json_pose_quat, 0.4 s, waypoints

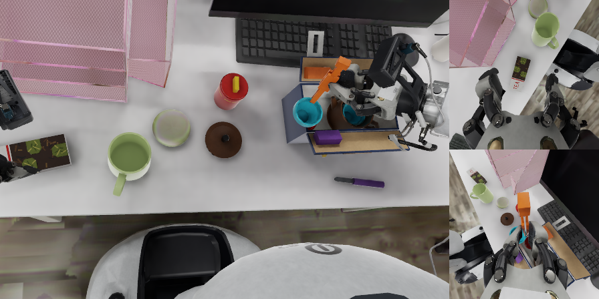R 401 -167 252, 42 71 -56, 86 -51 0, 12. L 299 351 193, 29 -50 -82, -87 -50 0, 88. Camera 151 189 851, 20 -24 -95, -4 -97 24
{"right": {"position": [0.401, -0.167, 0.252], "rotation": [0.233, -0.769, -0.436, -0.405], "gripper": 0.012}, "left": {"position": [0.299, 0.351, 0.193], "rotation": [0.151, 0.825, -0.478, 0.262], "gripper": 0.088}}

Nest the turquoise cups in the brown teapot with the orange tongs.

{"right": {"position": [0.410, -0.215, 0.252], "rotation": [0.216, -0.783, -0.410, -0.415], "gripper": 0.000}}
